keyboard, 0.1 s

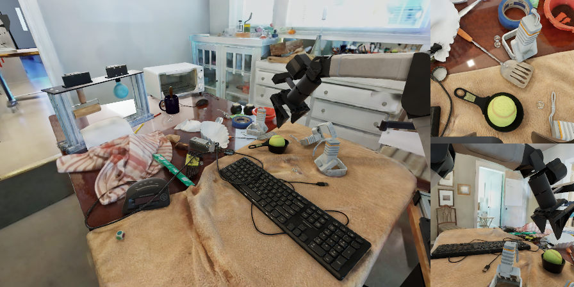R 268 346 741, -30 83 48, 85 0 53, 74. Camera 489, -1 50 86, 100 1 0

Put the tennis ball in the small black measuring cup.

esc
